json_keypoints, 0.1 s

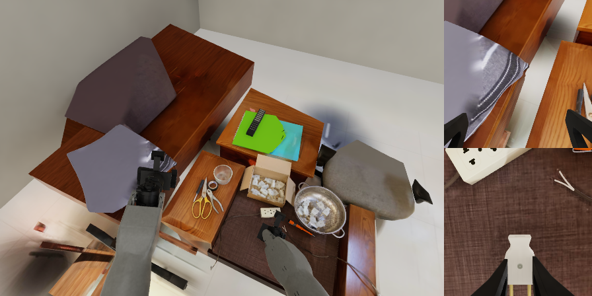R 434 -168 72, 30 -16 -94, -48 -87 -1, 21. L 598 284 349, 78 9 -62, -2 -99 -17, 89. Base. Camera 159 60 1080, 60 -2 -80, -1 -100 1
{"right": {"points": [397.7, -149.5, 185.3, 444.0, -150.3, 72.7, 424.2, -186.2, 72.3]}, "left": {"points": [504.6, 273.8, 424.1, 596.5, 230.7, 340.1, 599.1, 338.0, 358.5]}, "base": [0.0, 0.0, 0.000]}

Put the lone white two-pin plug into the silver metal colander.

{"right": {"points": [408.8, -182.0, 214.6, 451.1, -192.0, 102.3, 441.7, -209.7, 102.2]}, "left": {"points": [504.6, 273.8, 424.1, 596.4, 230.4, 340.0, 599.1, 338.3, 358.5]}, "base": [-0.2, -0.1, 0.000]}
